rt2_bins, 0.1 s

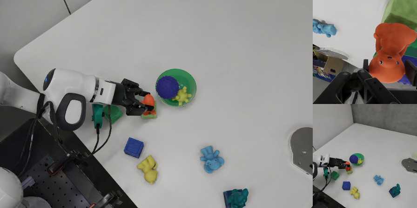R 517 41 124, 61 -55 -57, 50 82 -27, 58. Camera 280 -245 1082, 24 26 -94, 72 -69 0

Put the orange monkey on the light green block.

0 128 128 128 128 128 128 202
